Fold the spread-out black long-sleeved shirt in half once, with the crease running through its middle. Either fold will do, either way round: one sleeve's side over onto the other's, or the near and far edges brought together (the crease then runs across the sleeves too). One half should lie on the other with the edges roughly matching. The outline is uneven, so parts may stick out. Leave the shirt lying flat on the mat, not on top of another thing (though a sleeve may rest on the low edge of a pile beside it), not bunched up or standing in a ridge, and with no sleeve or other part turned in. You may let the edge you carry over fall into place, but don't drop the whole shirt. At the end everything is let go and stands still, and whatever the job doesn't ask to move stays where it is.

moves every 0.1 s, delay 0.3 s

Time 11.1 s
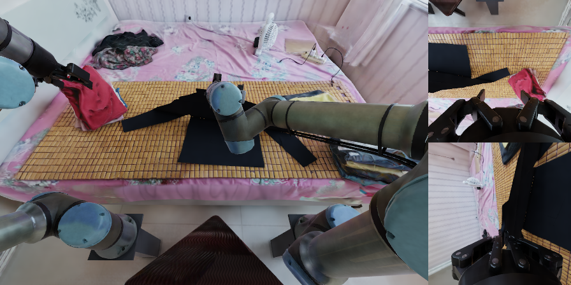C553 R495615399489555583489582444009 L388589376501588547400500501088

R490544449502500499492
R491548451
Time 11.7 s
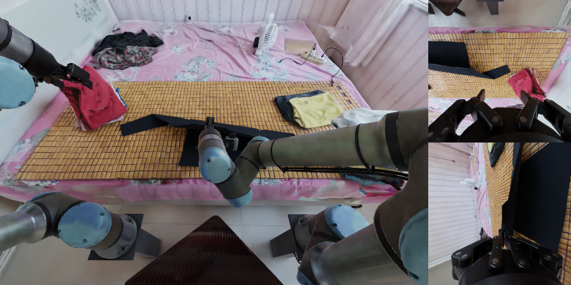C553 R489636369490552585490585447009 L388589376501588547400500501088

R496557477
R497551482
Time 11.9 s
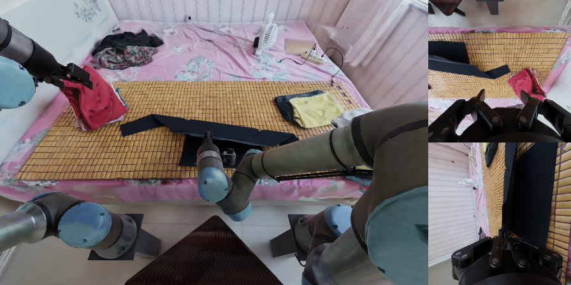C553 R488647362490551586490585449009 L388589376501588547400500501088

R498539490
R499532493
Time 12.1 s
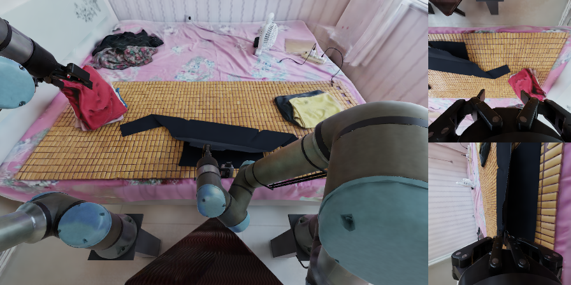C553 R487658357490550586490586450009 L388589376501588547400500501088

R499521496
R499516497501500500492
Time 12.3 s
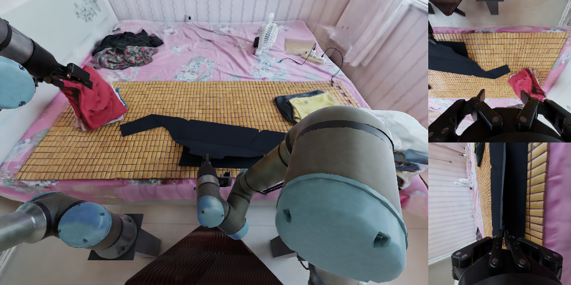C553 R487667354490549586490586450009 L388589376501588547400500501088

R499507499
R499503500
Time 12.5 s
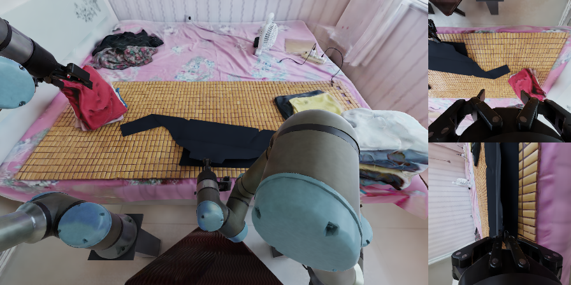C553 R487673353490549586490586450009 L388589376501588547400500501088

hold
hold
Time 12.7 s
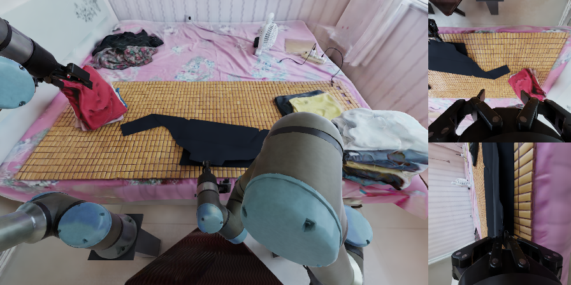C553 R486675352490549587490586450009 L388589376501588547400500501088

hold
hold
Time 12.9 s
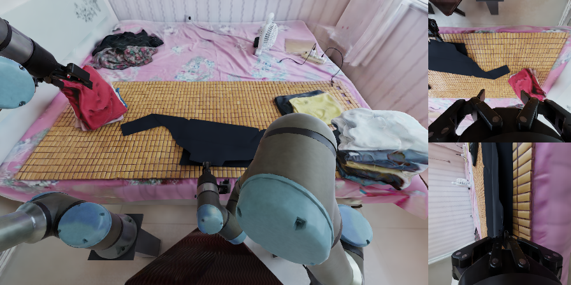C553 R486676352490549587491586450009 L388589376501588547400500501088

R500499500500500500532
R500499500500500500532
R500498500500500500532
R500499500500500500520
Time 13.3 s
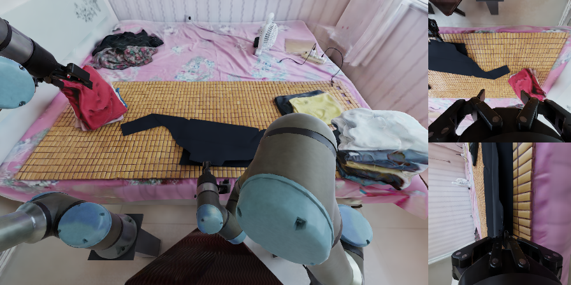C553 R486675352490549587490586451009 L388589376501588547400500501088

R499495494498500501508
R499492488496500501500
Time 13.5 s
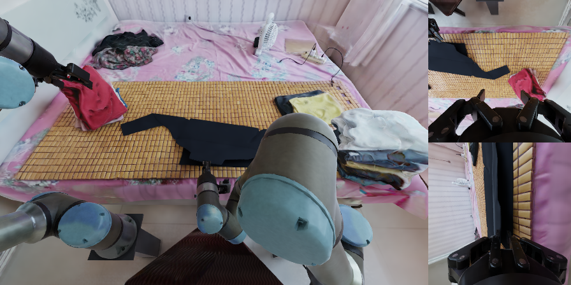C553 R486675352490549587490586451026 L388589376501588547400500501088

R501480480493500502500
R504472478492500502500
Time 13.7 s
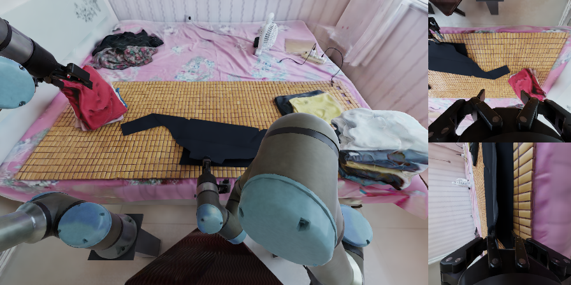C553 R486675352490549587490586450040 L388589376501588547400500501088

R511456479490500502500
R517448482489500502500
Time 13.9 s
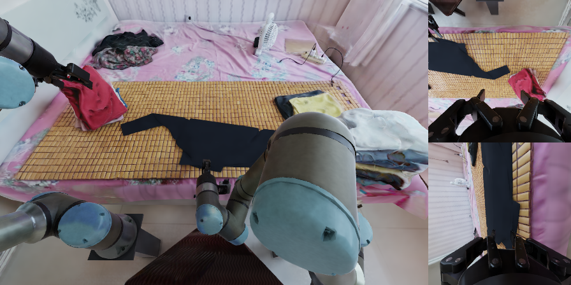C553 R486673350490551585490585448040 L388589376501588547400500501088

R523440489490500502500
R525441493491500502500
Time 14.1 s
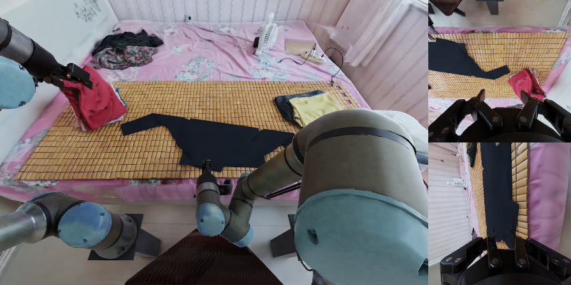C553 R486669347489555583489582445040 L388589376501588547400500501088

R522450498493500501500
R518458499495500501500
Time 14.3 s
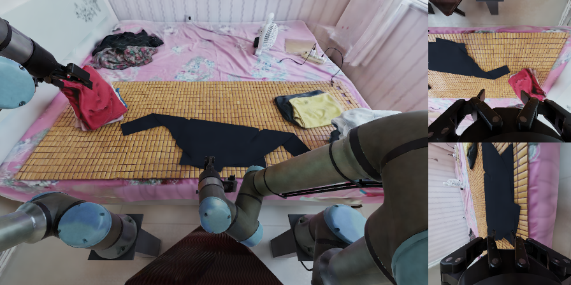C553 R490657343489561578488577438040 L388589376501588547400500501088

R512472501497500501500
R509480501
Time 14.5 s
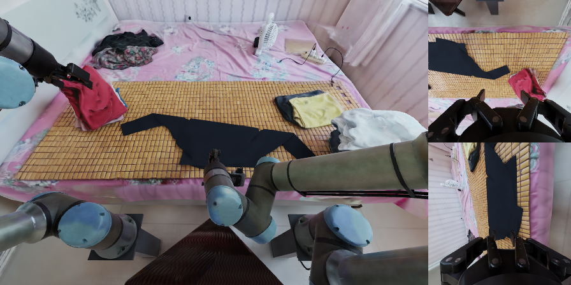C553 R494649342488564576487575435040 L388589376501588547400500501088

R504492501
R502497500
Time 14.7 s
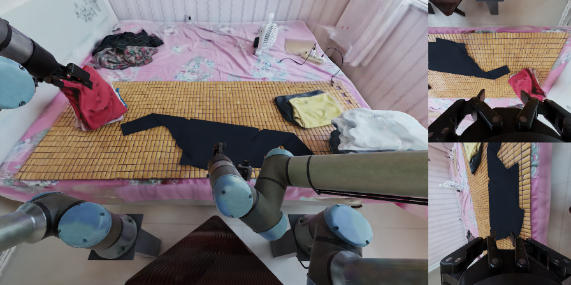C553 R498639342488567573487572431040 L388589376501588547400500501088

hold
hold
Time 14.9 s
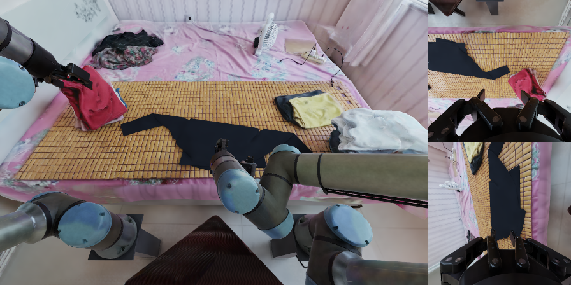C553 R499636342487568572486571431040 L388589376501588547400500501088

hold
hold
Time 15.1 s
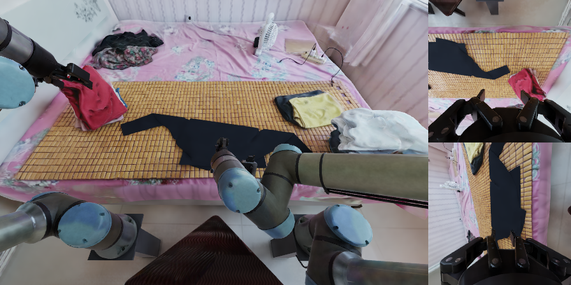C553 R499635342487568572486571431040 L388589376501588547400500501088

hold
hold
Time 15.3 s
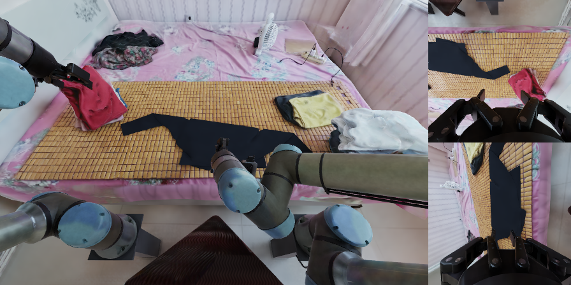C553 R499635342487568572486571431040 L388589376501588547400500501088

hold
hold
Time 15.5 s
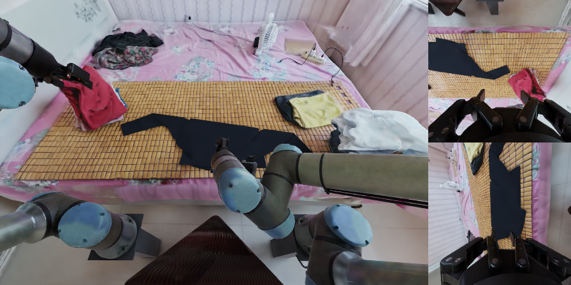C553 R499635342487568572486571431040 L388589376501588547400500501088

hold
hold
